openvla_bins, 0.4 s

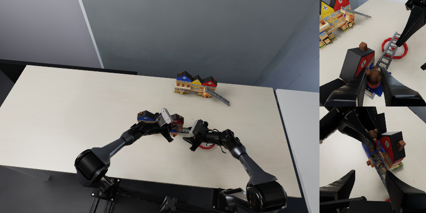R 145 140 950, -67 -1 75, 52 -72 45, 56. L 67 97 971, 70 -1 71, 45 78 -43, 22. Camera 1056, 3 -51 -86

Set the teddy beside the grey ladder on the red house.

128 128 128 128 128 128 147 128 128 128 128 128 128 40
